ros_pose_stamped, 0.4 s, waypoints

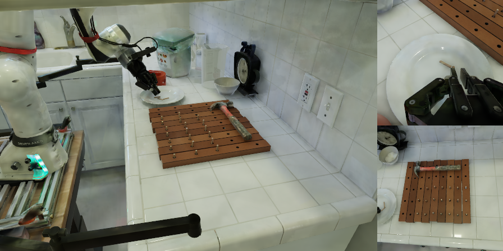R 436 263 45, 54 -47 -70, -64 -77 2, 15. Camera 344 -796 500, 19 83 -52, 97 -23 0
pose: {position: {x: 0.4359, y: 0.2630, z: 0.0448}, orientation: {x: 0.867, y: -0.310, z: 0.364, w: 0.141}}
gripper: {position: 0.0147}

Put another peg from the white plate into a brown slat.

pose: {position: {x: 0.4439, y: 0.2561, z: 0.0206}, orientation: {x: 0.869, y: -0.313, z: 0.361, w: 0.130}}
gripper: {position: 0.0145}
